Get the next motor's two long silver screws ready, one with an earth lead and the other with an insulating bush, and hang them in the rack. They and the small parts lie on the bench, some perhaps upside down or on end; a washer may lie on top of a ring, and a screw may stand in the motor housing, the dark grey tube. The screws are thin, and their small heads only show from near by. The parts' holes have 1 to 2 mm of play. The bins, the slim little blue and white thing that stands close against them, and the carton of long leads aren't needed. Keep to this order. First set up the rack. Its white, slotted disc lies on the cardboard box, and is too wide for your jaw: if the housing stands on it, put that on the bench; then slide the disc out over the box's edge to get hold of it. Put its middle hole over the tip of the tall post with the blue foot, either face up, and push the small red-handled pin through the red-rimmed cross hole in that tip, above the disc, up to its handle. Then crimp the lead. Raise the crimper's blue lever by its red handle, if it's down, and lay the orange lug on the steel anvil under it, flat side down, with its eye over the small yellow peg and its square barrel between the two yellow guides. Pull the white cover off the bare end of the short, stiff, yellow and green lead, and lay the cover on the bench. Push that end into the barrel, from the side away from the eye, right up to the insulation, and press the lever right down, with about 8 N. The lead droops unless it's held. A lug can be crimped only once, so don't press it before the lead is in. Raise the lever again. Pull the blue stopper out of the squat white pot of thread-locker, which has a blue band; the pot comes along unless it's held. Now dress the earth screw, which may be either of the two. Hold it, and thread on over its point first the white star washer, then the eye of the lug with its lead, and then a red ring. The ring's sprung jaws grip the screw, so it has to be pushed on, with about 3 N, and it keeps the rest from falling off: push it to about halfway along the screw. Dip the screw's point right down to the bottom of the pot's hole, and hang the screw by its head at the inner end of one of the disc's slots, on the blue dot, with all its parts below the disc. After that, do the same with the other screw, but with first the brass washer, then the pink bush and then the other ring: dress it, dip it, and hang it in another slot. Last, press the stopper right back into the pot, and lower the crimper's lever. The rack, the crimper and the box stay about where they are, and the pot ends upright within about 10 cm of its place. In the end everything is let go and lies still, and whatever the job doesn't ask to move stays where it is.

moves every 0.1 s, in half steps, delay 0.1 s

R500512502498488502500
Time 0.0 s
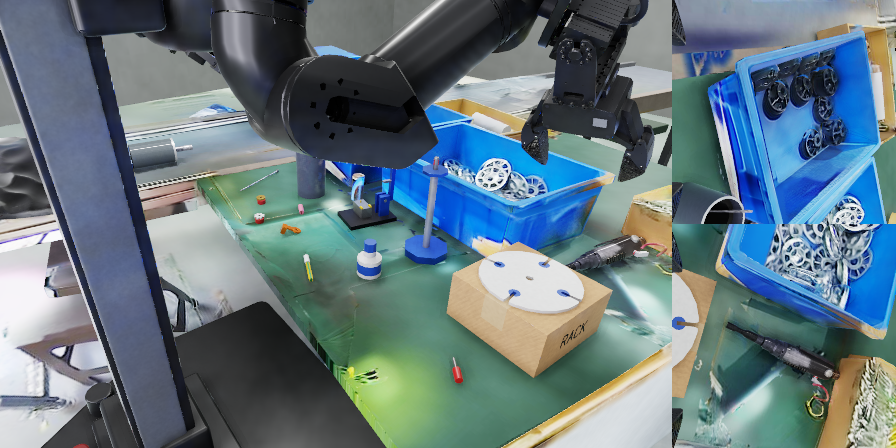C530 R590566400538583541577497436093e495526349 L450567544577561519522503403093e380512449

R498524502493474503500
R496544497487460505500
R496554497484450507500
R494564499482442508493e570468439
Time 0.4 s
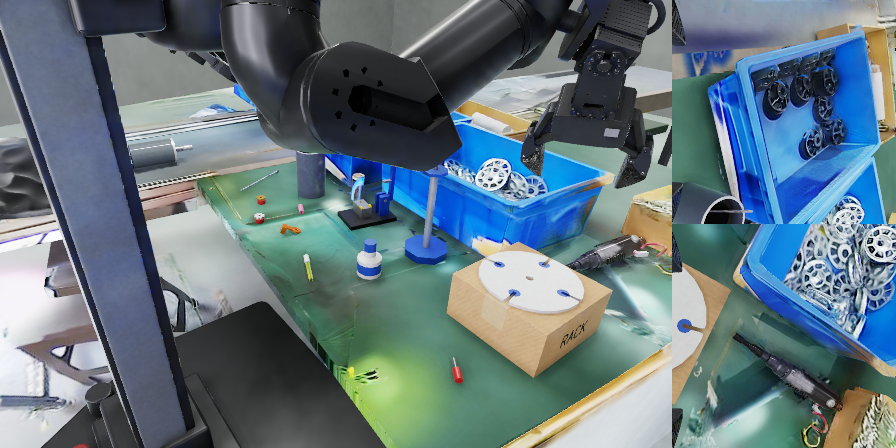C530 R589570401529585544587496451093e498524344 L450567544577561519522503403093e380512449

R496566499482436508493e582462448
R498568498480432510491
R498570498480434510494
R500566500480436508494
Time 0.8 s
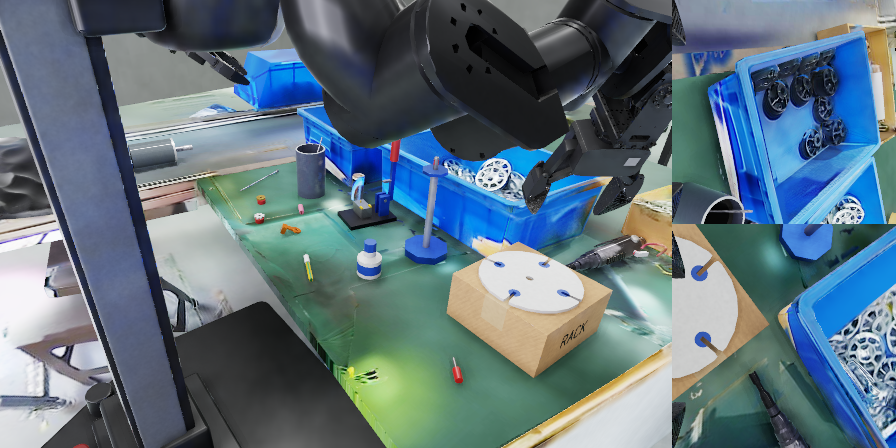C530 R588584401503591540600498495086e513518334 L450567544577561519522503403093e380512449

R498566500480436508500
R502556502482444507500
R504548501484452507500
R504536501489462506500
